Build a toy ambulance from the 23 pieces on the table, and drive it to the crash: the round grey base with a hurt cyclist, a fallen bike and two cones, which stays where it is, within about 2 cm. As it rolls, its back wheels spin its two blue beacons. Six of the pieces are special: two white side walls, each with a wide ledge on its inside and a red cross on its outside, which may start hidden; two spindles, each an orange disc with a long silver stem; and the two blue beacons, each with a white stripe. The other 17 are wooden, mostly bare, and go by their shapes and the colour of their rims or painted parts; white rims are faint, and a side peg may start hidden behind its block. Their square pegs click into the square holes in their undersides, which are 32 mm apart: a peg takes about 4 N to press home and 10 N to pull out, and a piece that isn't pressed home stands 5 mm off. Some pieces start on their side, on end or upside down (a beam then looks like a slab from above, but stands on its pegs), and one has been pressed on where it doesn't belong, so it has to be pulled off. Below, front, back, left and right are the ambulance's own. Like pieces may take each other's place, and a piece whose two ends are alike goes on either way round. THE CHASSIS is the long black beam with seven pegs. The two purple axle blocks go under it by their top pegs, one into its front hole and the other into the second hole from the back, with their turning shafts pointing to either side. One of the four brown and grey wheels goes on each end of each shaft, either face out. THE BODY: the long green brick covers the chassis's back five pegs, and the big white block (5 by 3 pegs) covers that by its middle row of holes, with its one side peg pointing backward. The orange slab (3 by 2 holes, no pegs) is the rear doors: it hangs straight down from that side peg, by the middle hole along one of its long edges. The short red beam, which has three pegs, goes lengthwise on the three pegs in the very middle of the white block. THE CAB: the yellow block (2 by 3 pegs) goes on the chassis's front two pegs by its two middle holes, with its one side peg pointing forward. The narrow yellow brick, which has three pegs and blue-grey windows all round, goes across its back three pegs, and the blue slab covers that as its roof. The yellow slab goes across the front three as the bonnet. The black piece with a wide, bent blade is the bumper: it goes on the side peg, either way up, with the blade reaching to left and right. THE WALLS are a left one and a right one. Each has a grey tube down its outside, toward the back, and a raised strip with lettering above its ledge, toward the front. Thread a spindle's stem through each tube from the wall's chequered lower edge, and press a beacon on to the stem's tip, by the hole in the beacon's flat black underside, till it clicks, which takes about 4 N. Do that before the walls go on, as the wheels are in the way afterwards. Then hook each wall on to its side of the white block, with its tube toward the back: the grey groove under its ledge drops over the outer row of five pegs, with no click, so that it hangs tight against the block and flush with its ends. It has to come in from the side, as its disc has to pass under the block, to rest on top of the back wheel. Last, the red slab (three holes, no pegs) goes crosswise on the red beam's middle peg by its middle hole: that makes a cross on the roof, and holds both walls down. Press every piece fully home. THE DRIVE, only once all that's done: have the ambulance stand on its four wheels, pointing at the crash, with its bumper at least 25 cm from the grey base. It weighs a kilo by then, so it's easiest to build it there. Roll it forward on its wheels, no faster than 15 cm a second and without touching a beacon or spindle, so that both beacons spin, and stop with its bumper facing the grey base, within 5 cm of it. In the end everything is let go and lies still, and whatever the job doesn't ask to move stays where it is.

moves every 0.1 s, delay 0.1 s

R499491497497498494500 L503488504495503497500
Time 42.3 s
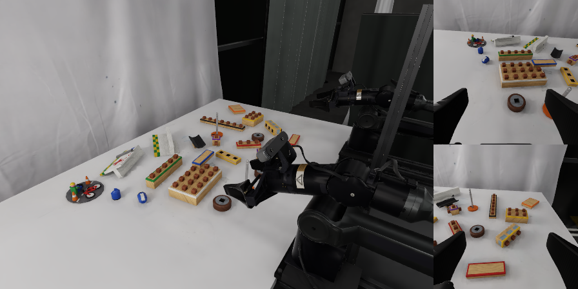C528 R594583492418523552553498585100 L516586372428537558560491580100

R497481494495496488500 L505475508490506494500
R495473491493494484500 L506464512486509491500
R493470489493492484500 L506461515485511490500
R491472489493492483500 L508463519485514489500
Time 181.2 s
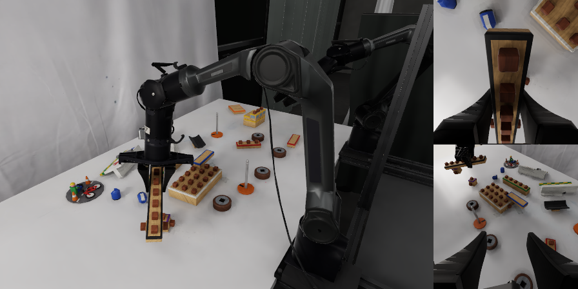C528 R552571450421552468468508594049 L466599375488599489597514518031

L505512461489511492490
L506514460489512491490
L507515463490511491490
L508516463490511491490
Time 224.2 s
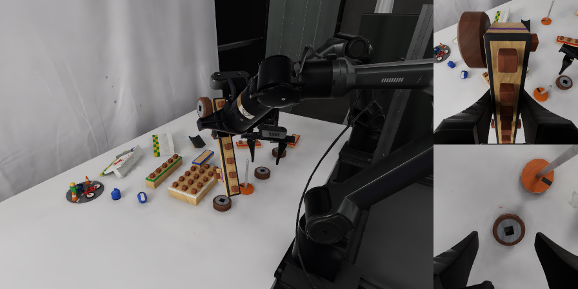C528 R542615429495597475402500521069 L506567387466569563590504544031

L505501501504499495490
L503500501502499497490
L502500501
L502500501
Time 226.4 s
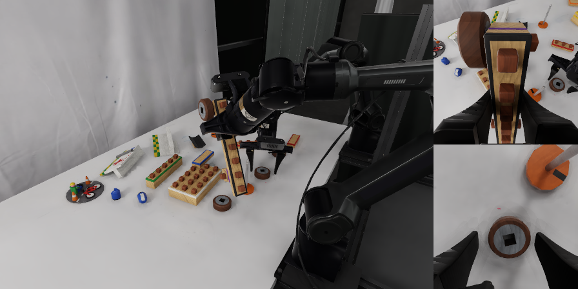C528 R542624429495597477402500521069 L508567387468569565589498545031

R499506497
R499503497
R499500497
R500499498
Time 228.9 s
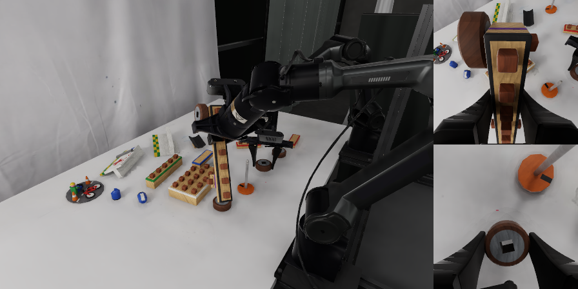C528 R540616430493596473405502533051 L501573389463574557591518536031

R486475520495524498490 L475515510485512519490
R486475519494525498490 L477513512485512519490
R486474519493525498490 L479511515486513520490
R487474519493525498490 L481510516487513520490
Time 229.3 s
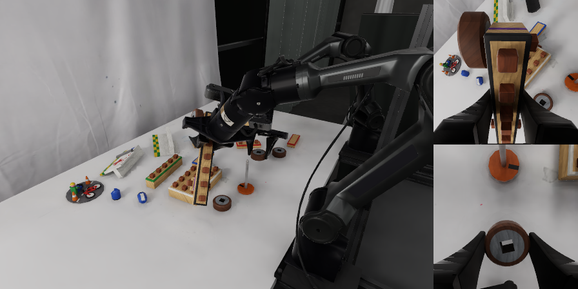C528 R536611436488595471417507556051 L495577393457575551590538520031

R487474519493525498490 L482509518488514521490
R488473519493525497490 L484507520488515521490
R488473520492524497490 L486505523489516521490
R489473520492524498490 L488504525490517521490
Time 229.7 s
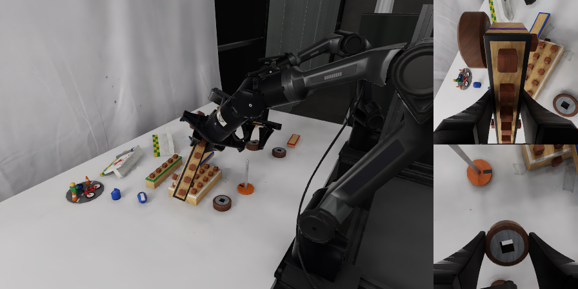C528 R533606441484594469433512573051 L492580399452572550584554503031

R490473521492524498490 L491503527491517521490
R490473521492524498490 L494503529492518521490
R490472521491524498490 L498502532493518520490
R491472521491524498490 L500501533494519520490
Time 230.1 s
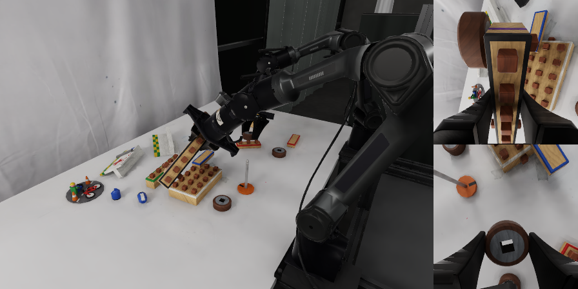C528 R530599448478592467457521588051 L490583408448567553570569482031

R492471521491524498490 L504500535496519520490
R493471522491524498490 L506499536496520520490
R493471522491524498490 L510499537497520519490
R494471523490524498490 L513498538498521519490
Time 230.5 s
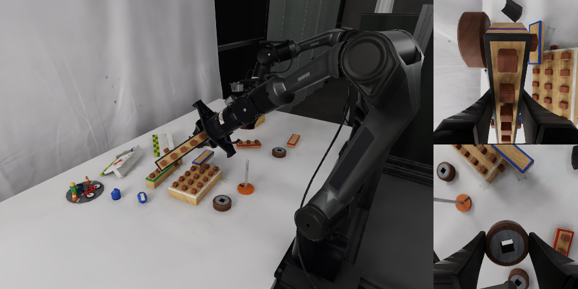C528 R527593454472589465482530593051 L493584418448561560552578466031

R495471523490524498490 L518498539499522518490
R496471523490523498490 L522498539500522518490
R496470523490523498490 L526499539501522516490
R496470523490523498490 L529499538502522516490
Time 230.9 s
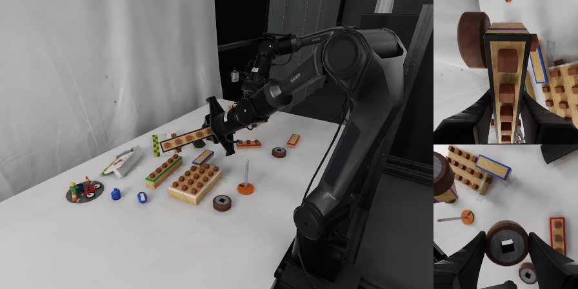C528 R526587460467587464504539592051 L498585428452555569533584456031

R497470523490523498490 L533499537503523516490
R499471523490522498490 L536499536503524515490
R500477516492515499490 L527498526503518511490
R500477516492515500490 L529498524503517511490
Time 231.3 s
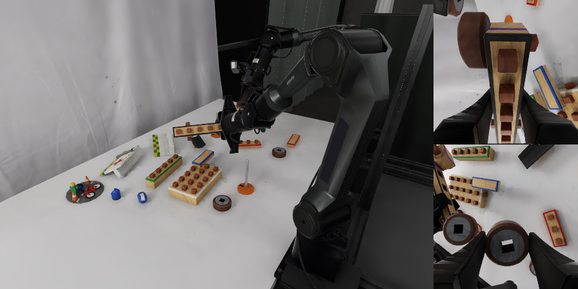C528 R525580467461585465529548583051 L508586439464548580508587452031

R500476517492516500490 L533498525504518510490
R500478515493514500490 L529498522504516509490
R496489508494511500490 L533499521504517509490
R492501501495509500490 L537499522504519510490
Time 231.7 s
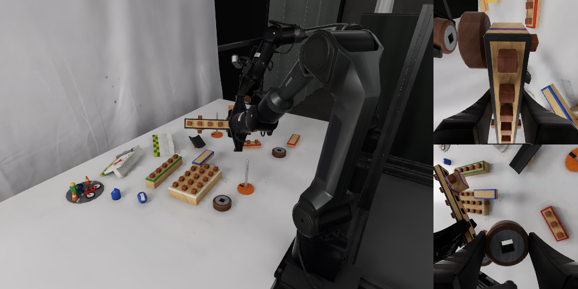C528 R525576471457583465541553575051 L515587444471544585497588453031

R492504499497507501490 L533499519504517509490
R494504500498505501490 L536499518505518508490
R497502500 L536498517505517508490
R498500500 L537498516505517507490
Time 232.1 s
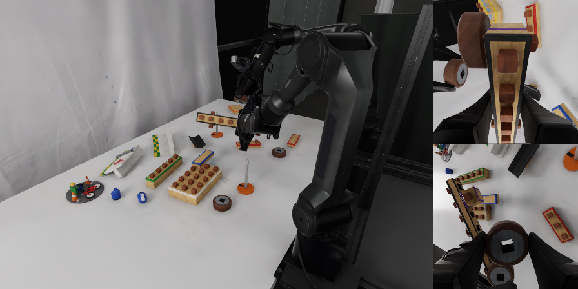C528 R523577471454582466545555570051 L526589450484540590482589457031

L528497512504513506490
L524497510504511505490
L522496509505510504490
L522496508505510504490
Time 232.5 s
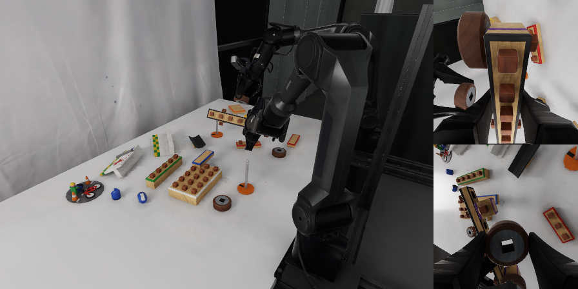C528 R523577471454582465545555570051 L532590452491539592475588460031

L521495507505510504490
L519496506504509503490
L518497505504508503490
L517497505503508503490
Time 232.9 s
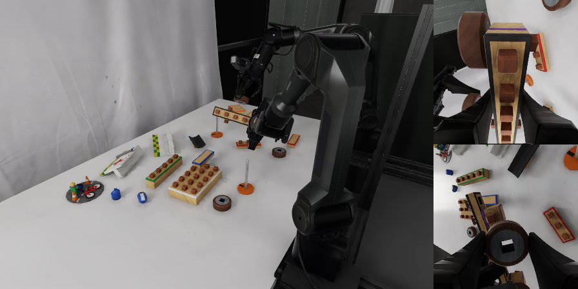C528 R523577471454582465546555570051 L536590453496537593471589464031

L517497505503508503490
L516497505503507503490
L513496505504506502490
L510494504504505502490
